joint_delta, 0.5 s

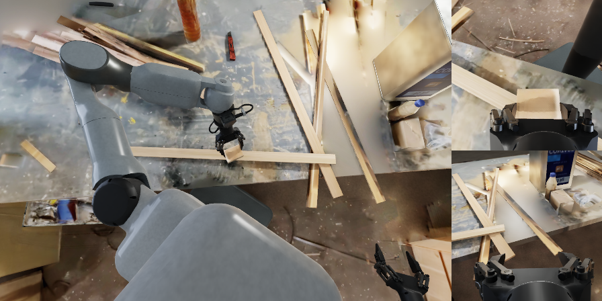R joints 42 -55 -65 123 54 -34 -51, 294 -469 245, 76 27 -59, 34 -94 0, 89. L joints 141 34 -93 -113 -29 12 60, 310 111 100, -24 -40 -88, -85 52 0, 72. Camera 111 12 972, 21 14 -97, 56 -83 0

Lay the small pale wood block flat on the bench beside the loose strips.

L480766574621446421444459
